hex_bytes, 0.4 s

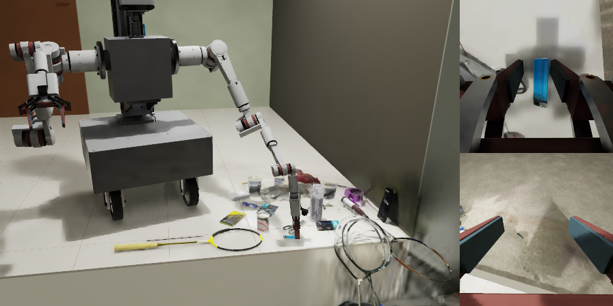R -529 332 1128, 30 64 -71, -92 -1 -39, 78. L 301 957 1574, 12 99 -2, -14 0 -99, 37. Base. Camera 977, 0 34 94, 100 0 0

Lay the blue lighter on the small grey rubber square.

8008008008008008000008017FD82B800800800F16800800800
